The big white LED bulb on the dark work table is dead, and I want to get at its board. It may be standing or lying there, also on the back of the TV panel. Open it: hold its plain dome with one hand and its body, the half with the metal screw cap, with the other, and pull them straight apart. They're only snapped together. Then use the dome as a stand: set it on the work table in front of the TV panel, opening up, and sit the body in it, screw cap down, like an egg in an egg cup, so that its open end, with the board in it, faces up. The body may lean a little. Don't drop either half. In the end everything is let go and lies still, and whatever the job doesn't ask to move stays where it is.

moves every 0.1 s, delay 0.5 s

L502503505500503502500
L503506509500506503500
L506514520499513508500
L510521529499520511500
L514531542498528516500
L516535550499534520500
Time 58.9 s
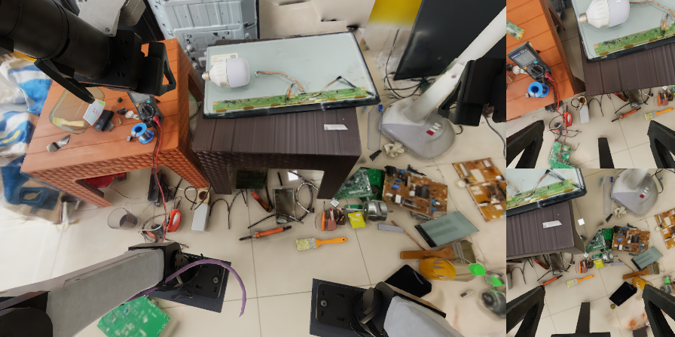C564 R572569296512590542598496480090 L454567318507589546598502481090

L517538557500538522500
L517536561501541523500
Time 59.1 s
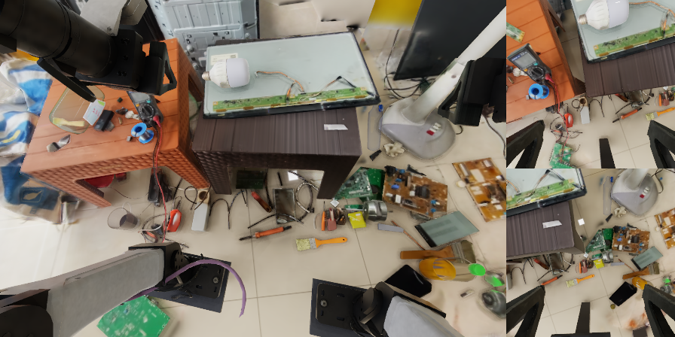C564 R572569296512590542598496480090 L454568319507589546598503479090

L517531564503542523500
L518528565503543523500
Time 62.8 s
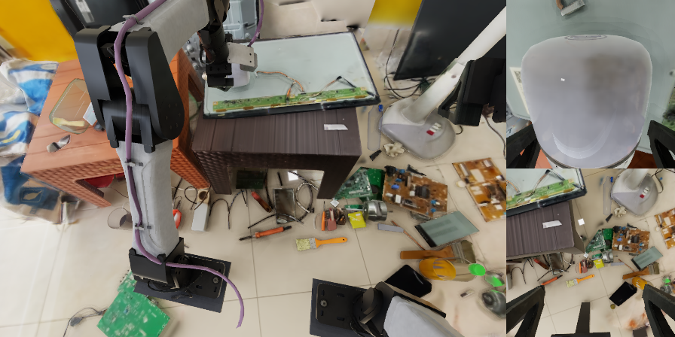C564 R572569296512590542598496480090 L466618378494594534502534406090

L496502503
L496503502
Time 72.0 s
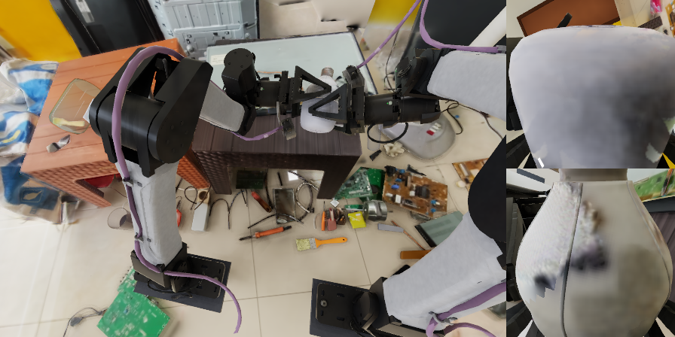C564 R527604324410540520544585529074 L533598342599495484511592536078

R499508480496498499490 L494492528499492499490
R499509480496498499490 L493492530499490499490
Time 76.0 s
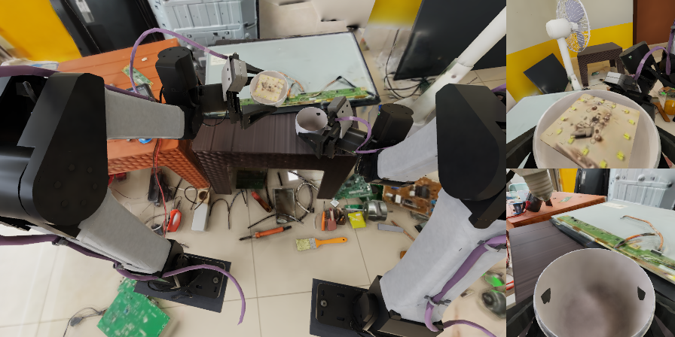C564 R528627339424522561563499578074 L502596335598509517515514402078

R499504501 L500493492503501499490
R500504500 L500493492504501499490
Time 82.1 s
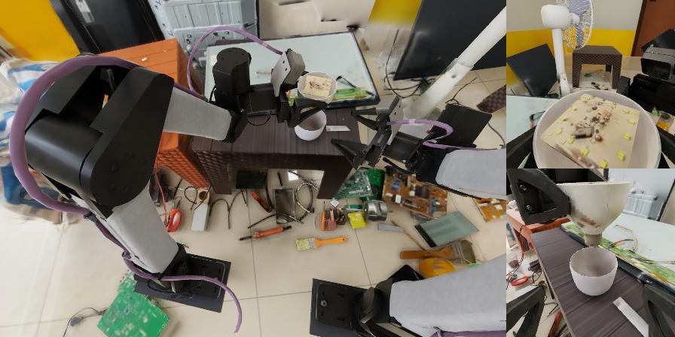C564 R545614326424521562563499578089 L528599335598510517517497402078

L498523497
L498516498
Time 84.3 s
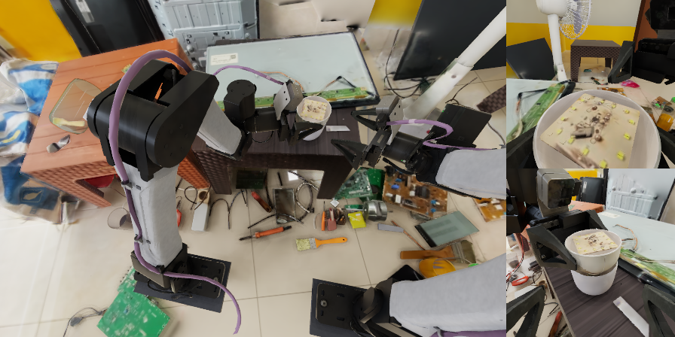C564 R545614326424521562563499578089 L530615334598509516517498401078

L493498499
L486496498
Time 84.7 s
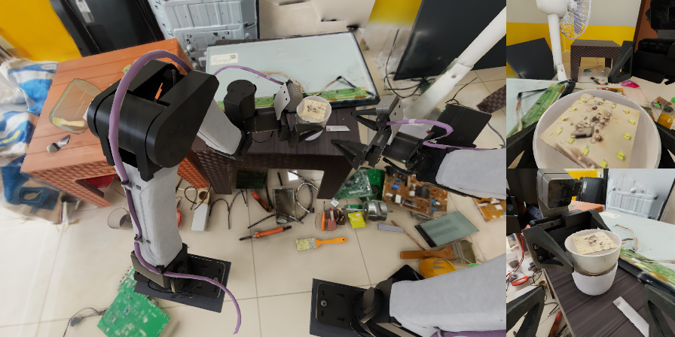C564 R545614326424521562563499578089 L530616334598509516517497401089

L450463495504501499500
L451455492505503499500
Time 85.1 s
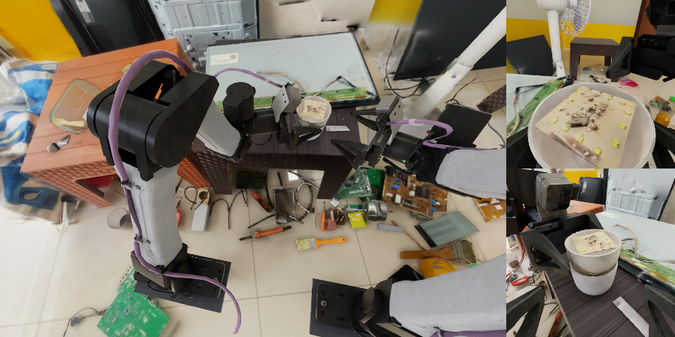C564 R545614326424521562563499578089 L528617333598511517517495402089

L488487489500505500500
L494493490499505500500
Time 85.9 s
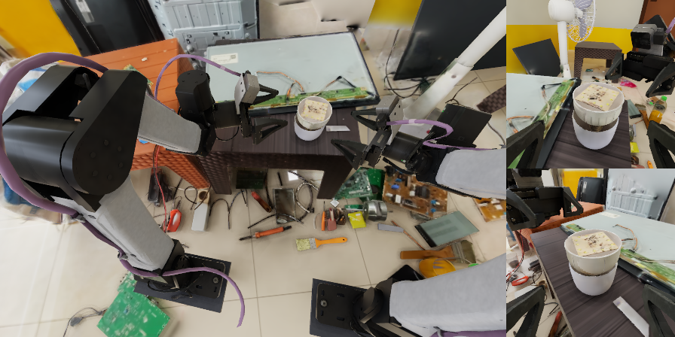C564 R545614326424521562563499578089 L508606332598510518519495402089

L500497499
hold
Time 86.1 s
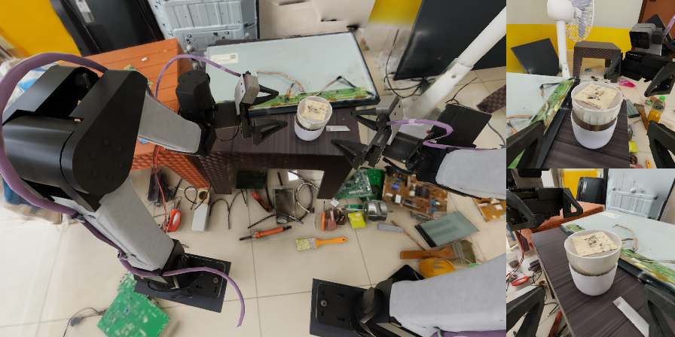C564 R545614326424521562563499578089 L508606332598510517518494402089

hold
hold
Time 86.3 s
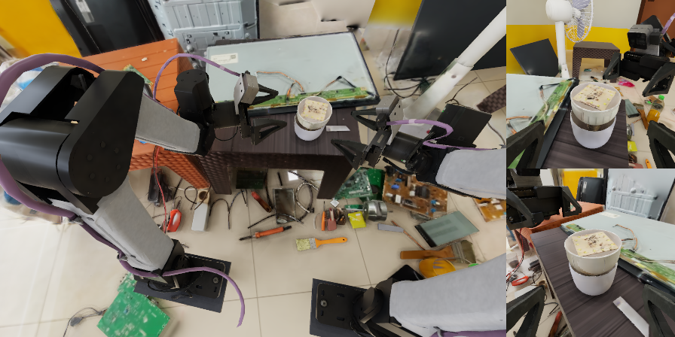C564 R545614326424521562563499578089 L508606331598510517517495402089

hold
hold
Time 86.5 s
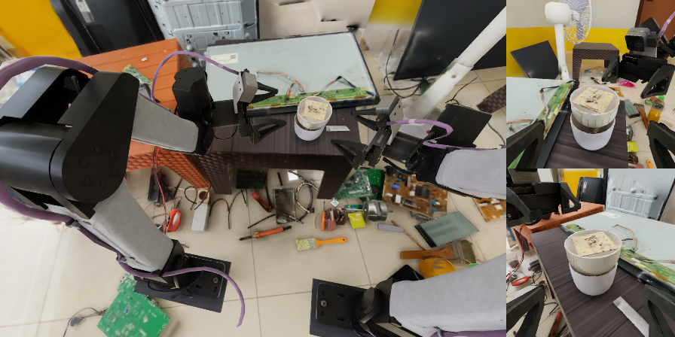C564 R545614326424521562563499578089 L507604331598509516517497401089

hold
hold
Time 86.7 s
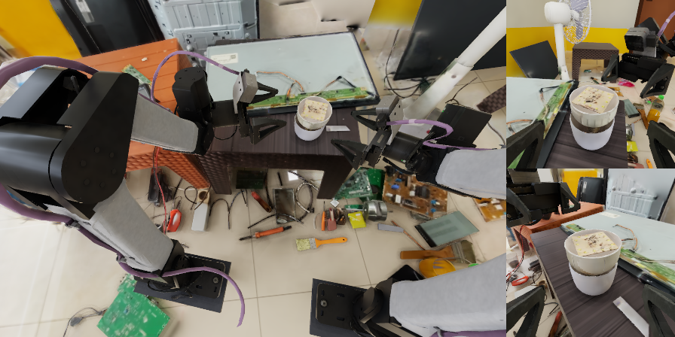C564 R545614326424521562563499578089 L507604331598509516517497401089

hold
hold
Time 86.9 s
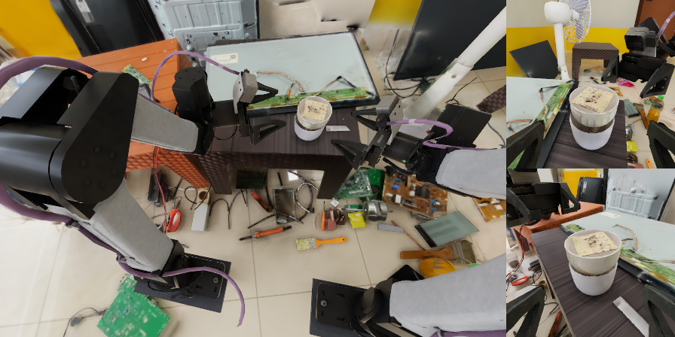C564 R545614326424521562563499578089 L507604331598509516517497401089

hold
hold
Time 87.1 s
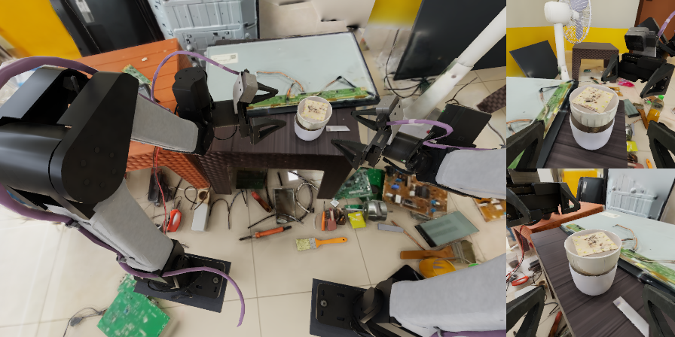C564 R545614326424521562563499578089 L507604331598509516517497401089

hold
hold
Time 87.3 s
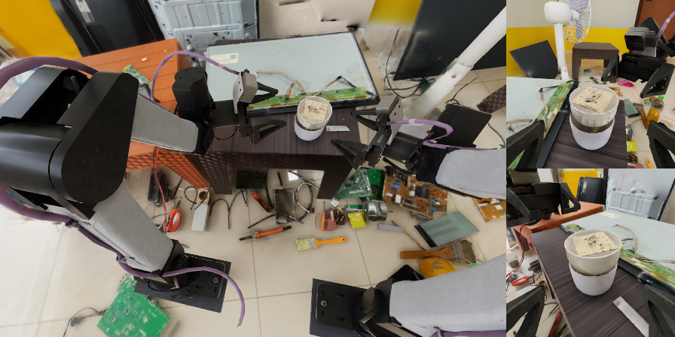C564 R545614326424521562563499578089 L507604331598509516517497401089

hold
hold
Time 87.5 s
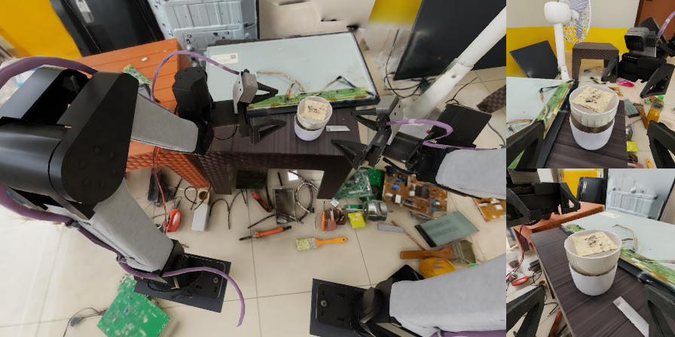C564 R545614326424521562563499578089 L507604331598509516517497401089

done
